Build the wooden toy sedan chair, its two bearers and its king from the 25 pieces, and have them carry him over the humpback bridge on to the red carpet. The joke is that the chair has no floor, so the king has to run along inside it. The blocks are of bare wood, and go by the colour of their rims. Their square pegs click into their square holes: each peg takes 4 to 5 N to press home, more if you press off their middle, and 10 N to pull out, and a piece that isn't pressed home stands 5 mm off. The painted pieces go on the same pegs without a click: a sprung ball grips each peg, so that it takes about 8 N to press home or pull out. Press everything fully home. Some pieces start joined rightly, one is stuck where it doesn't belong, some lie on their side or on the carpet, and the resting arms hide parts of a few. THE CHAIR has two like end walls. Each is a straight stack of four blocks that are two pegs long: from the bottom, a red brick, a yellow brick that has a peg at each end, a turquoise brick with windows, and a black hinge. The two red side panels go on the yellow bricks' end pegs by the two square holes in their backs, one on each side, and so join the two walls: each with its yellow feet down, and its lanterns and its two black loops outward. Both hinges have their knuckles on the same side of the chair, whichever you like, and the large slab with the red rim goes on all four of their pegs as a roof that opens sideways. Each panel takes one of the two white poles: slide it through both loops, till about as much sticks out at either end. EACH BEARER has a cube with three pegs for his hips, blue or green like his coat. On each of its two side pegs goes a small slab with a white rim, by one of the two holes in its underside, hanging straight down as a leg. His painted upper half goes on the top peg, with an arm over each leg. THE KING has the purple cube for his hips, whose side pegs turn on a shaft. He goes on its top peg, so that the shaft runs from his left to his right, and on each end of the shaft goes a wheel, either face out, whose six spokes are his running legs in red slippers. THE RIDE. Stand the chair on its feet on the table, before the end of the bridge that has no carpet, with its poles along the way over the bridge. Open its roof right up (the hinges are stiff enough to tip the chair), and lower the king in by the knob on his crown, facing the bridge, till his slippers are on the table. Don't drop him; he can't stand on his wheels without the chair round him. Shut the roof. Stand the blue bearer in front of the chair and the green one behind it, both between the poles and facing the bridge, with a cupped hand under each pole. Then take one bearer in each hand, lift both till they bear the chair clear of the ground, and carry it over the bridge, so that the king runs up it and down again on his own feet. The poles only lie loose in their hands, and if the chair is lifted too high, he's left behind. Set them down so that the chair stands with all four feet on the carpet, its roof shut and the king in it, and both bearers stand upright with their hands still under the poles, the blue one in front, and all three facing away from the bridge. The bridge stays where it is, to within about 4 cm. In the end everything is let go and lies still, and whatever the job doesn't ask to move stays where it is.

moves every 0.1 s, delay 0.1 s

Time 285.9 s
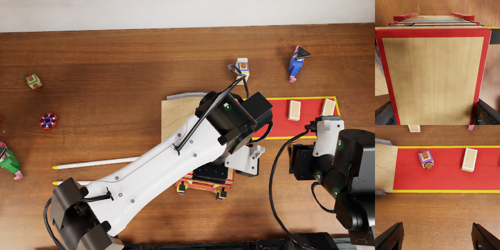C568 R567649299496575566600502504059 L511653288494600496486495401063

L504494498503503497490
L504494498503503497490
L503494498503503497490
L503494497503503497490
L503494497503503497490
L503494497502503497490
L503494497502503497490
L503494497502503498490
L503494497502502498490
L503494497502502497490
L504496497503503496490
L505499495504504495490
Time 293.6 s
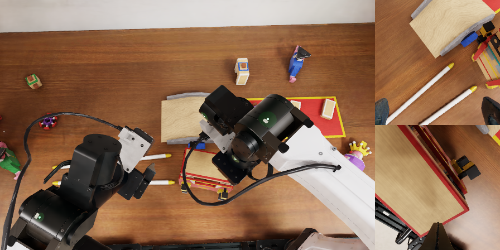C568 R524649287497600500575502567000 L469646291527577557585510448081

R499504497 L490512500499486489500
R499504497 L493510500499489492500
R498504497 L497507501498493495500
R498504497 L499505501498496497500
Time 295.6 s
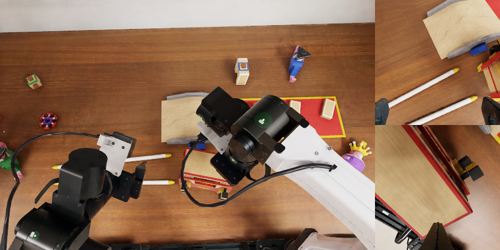C568 R524650287498600499574502568000 L464649290525573564593499464081

R501502499 L500502500
R501502499 L501502500
R501502499 L501502500
R501501499 L501502500
R501501499 L501502500
R501504499 L501502500
R501507499 L501502500
R501509499 L501502500
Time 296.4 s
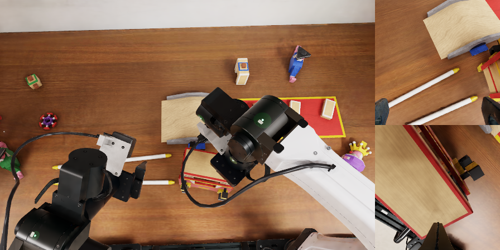C568 R524651286499600498573502568000 L464649290525573564593499464081

R499508500 L501502500
R499507500
R500507500500501500500
R501507499499501499500
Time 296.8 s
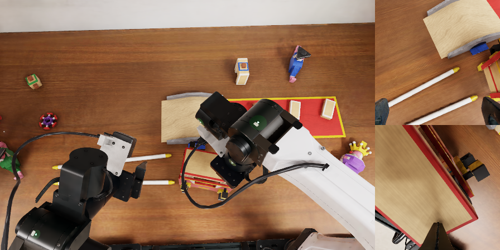C568 R525653286500600497573502568000 L464649291525573563593499464081

R502509498
R503514497497501497500
R504518495495501495500
R506521494494501494500
R507525493493501493500
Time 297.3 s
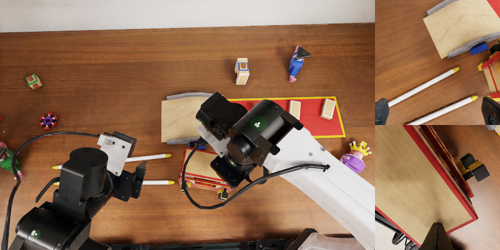C568 R525653286500600498573502568000 L465649291525573563593499464081

R507524493493501493500
R507524493493501493500
R504517496495501495500
R502511498497501497500
R501506499499501499500
R499500501501501501500
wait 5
R494490503501500501500
R488478505501498501500
R467475510501494501500
R448476516502491502500
R444488514501490502500
R451495510501492501500
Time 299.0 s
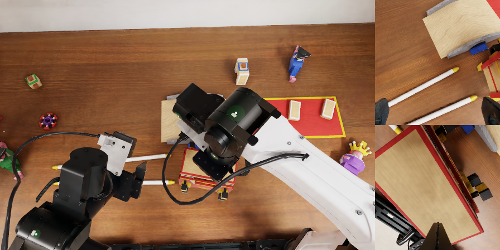C568 R513649289499600499567501574000 L465649291525573563593499464081

R466500506501494501500
R476502504501496502500
R487501503
R491499504
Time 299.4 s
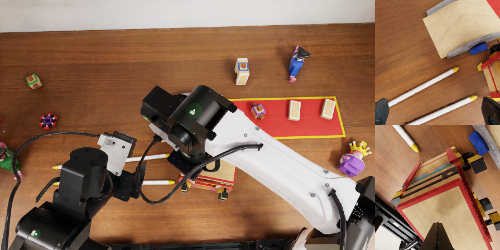C568 R502651290501600498561501579000 L465649291525573563593499464081

R494497503
R496497503
R497497502
R497497502
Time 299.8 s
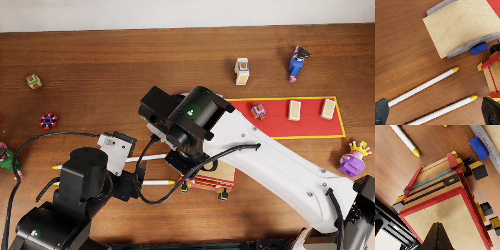C568 R501651290500600498561501579000 L465649291525573563593499464081

R497497502
R497497502
R497497502
R497497502
R497497502
R497497501
R498497501
hold
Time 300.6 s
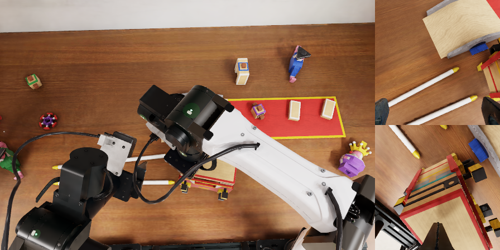C568 R501651291499600499561501579000 L465649291525573563593499464081

hold
hold
hold
R500501500
R501503500
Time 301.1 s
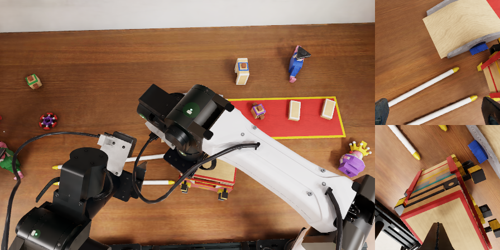C568 R500651291499600499561501579000 L465649291525573563593499464081

R501506500
R501508500
R503512499499501498500
R505516497497501496500
R507518496496501495500
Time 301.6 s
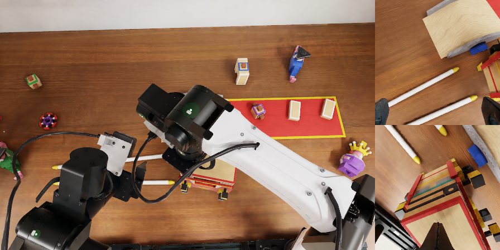C568 R499651292497600500561501579000 L465649291525573563593499464081

R507519495496500495500
R508521495495500494500
R509524494494500493500
R510528493493501491500
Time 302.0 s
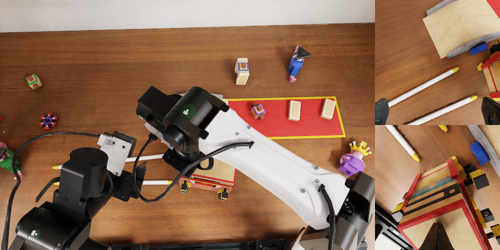C568 R500653291499600499561501579000 L465649291525573563593499464081

R512533492492501489500
R512533492492501489500
R512533492492500489500
R509524494494500492500
R507516496497500495500
R505507497499500498500
R503499498500501500500
R503500498
R503500498
R503500498
R503500498
R503500499
R503500498
R503500498
R503500499
R503500499
R503500499
R503500499
R503500499
R503500499
R510490501502502503500 L497504503495494497460
R517480504504504506500 L494507506491488494460
R535472509511510512500 L489511509485479489471
R550469514516516518500 L486510511482473485490
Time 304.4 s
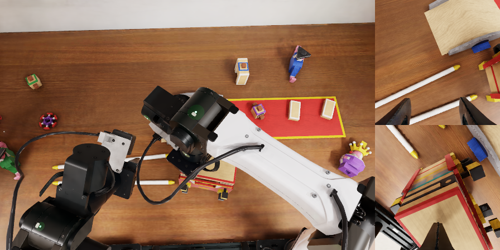C568 R503651291496600501563501578000 L463653292523577560595494471040

R562477510519519519500 L485507512482468483495
R563485506520519518500 L486503514483466482500
R559500501519518515500 L486503513483465482500
R555508499518517513500 L486503513483464482500
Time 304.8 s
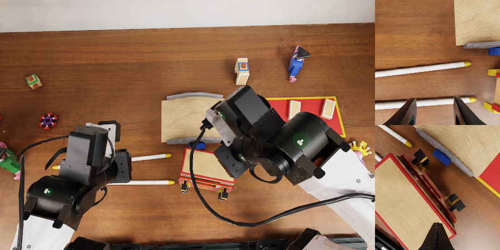C568 R523643295475593528578502563000 L458661294517587546598479506033

R546513497516515510500 L486505512484463483500
R538514497515513509500 L485505512484462484500
R527514498511510506500 L484506512484462484500
R521513499508508504500 L483507512484461485500
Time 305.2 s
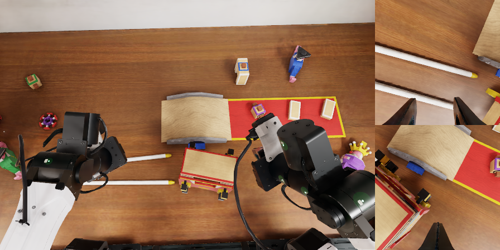C568 R538646294470581551587502548000 L452667296515593533584470546033

R513509501506505502500 L484508511484461486500
R510507501504504502500 L484508510484461486500
R506504501502503501500 L484509509484461487500
R503502502 L483510509484460488500
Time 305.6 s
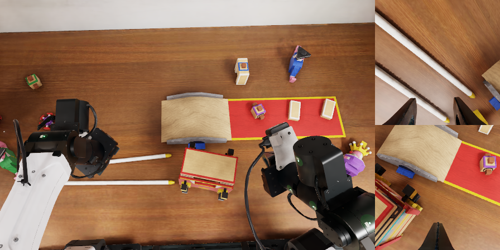C568 R543649293470576558590502543000 L446673298517597520554474580033

R501501502 L484511508484462489500
R501501503 L484511507485463490500
R501501502 L487510507487467491500
R501501502 L489509506489471492500
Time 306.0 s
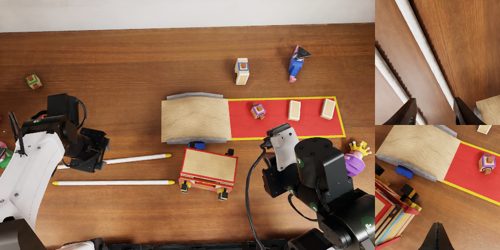C568 R543649293471575559590502543000 L441680298522597509518487598033

R501501502 L493508506491477494500
R501501502 L495507507494482496500
R501501502 L497504508497488497500
R501501502 L497501508499492499500
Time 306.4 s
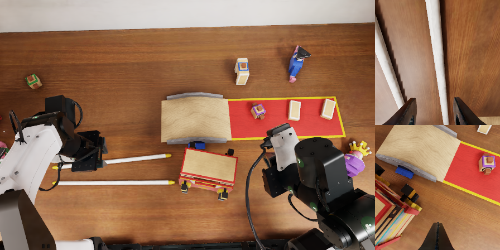C568 R543649293471575559590502543000 L440684297526596503496499600033

R501501502 L497499508500496499500
R501501502 L497498507501497500500
R501501502 L497497507
L497496507
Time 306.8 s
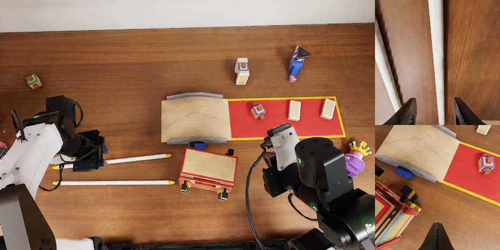C568 R543649294471575559591502542000 L440685297527596502492500600033

L497496506
L497496506
L497496506
L497496506
L497496506
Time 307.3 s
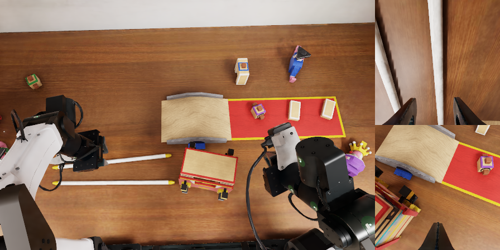C568 R543649294471575560591502542000 L440685298527596503491500600033

L497497505
L498499503
hold
hold
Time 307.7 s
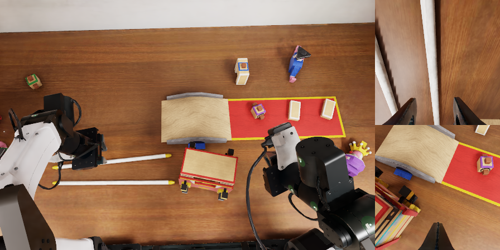C568 R544649294471575560591502542000 L439684299526596504490498600033

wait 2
L502509500499500501500
L503517499499499502500
L504517497
L505520489495500502500
L507521487495501502500
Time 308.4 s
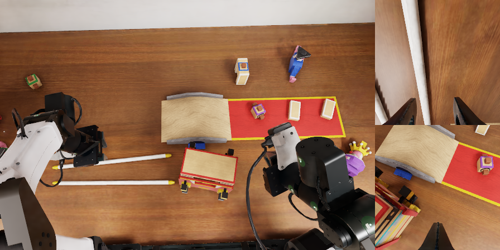C568 R544649294471575560591502542000 L439687302526596508488495599033

L507521486495501502500
L506518486495501501500
L505517486495501501500
L506516487495502502500
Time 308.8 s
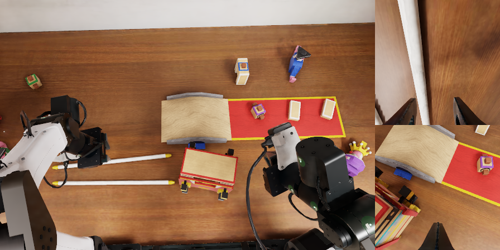C568 R544649294471575560591502542000 L440691302526596507487496599033

L506517487495502502500
L505514487496502502500
L504513486496502502500
L505512486496502502500
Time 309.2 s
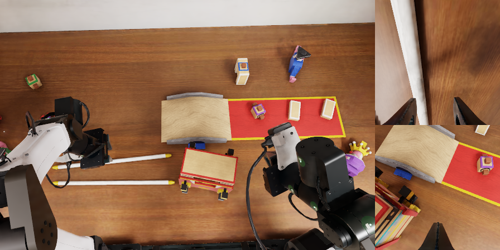C568 R544649294471575560591502542000 L440693302526596507487496599033

L505511487496502502500
L504510486496502501500
L503509487496501501500
L503509487496502502500
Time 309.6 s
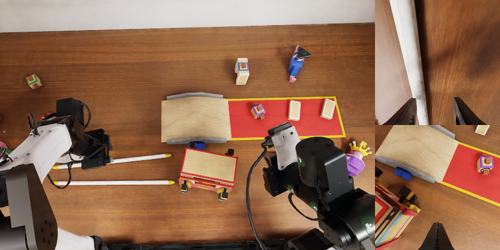C568 R544649294471575560591502542000 L441694302526596507488496599033

L503509487496502502500
L503509487496502502500
L503508487496502501500
L503508487496502501500
L503508487496502502500
L503508487496502502500
L503508487496502502500
L503508487496502502500
L503508487496502502500
L503508487496502501500
L503508487496502501500
L504511481494502502500
L504514476492502504500
L504514477493502504500
L503511481494502503500
L501506491497501501500
L501501498500501500500
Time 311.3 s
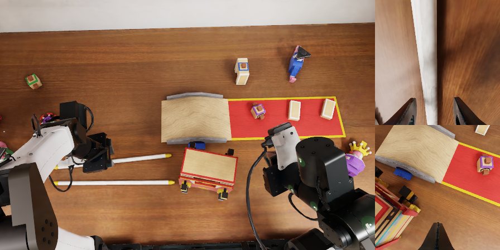C568 R544649294471575560591502542000 L441696299525597504488499599033

L501501498
L502501498
L502501498
L502501498
L502501497
L502501498
L501501497
L501501497
L502501497
L502501497
L502501497
L501501497
L501501497
L501501497
L502501497
L502501497
L501501497
L501501497
L501501497
L501501497
L501501497
L501501497499501501467
L501501497499501501467
L500501497499501501489
